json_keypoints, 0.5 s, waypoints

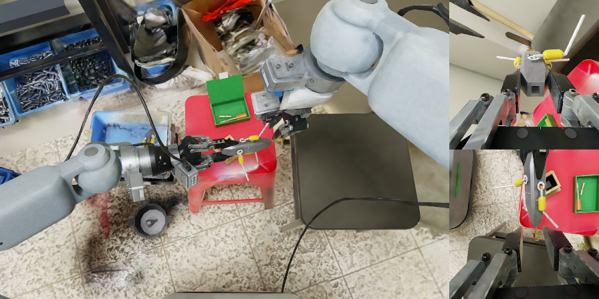R 403 -91 641, -6 21 -98, 97 22 -2, 25. L 391 -8 567, 22 -95 -21, -50 8 -86, 29. Camera 154 3 1285, 31 1 -95, 0 -100 -1
{"right": {"points": [410.2, -115.5, 757.7, 380.8, -95.9, 640.9, 424.4, -85.8, 640.2]}, "left": {"points": [364.8, 106.2, 592.2, 378.5, -6.3, 545.6, 403.1, -10.1, 587.8]}}

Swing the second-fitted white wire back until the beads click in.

{"right": {"points": [394.9, -110.1, 759.2, 365.5, -90.5, 642.2, 410.4, -80.0, 641.8]}, "left": {"points": [364.4, 105.5, 592.2, 381.2, -10.1, 562.8, 399.6, -7.6, 570.2]}}
